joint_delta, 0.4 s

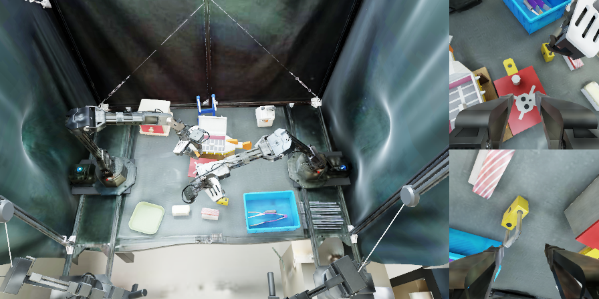R joints 17 36 -32 -1 100 -6, -135 -26 115, 11 -26 -96, 91 41 -1, 45. L joints 12 -5 24 -34 48 61, 4 55 183, -32 -52 -79, -85 52 0, 26. Camera -690 -14 1340, 53 -3 -85, -4 -100 1

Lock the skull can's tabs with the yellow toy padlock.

R469500483545498664501 L500500500500500500501
